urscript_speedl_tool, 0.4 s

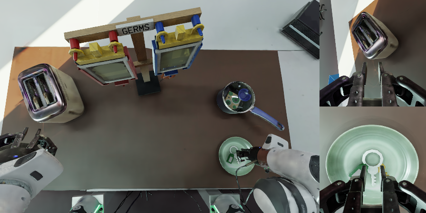R 420 687 -124, 0 100 -4, 95 2 30, 24. L -360 400 -18, -46 74 49, 78 60 -18, 24. Camera 763, 2 99 15, 100 -2 0

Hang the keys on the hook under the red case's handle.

speedl(in_tool([0.000, 0.000, 0.000, 0.00, 0.00, 0.00]), a=5) # right
rq_move(186) # right
speedl(in_tool([0.002, 0.002, 0.001, 0.01, 0.01, 0.00]), a=5) # left
rq_move(187) # left
